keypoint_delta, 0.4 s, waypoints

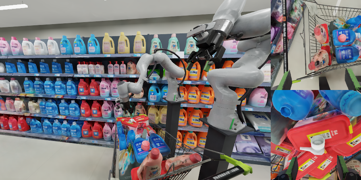R -69 456 865, 16 97 19, -78 1 62, 68. L 282 9 449, -46 88 -12, -26 0 96, 88. Camera 1394, 0 23 97, 100 0 0

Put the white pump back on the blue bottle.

R518588522504499499497499505
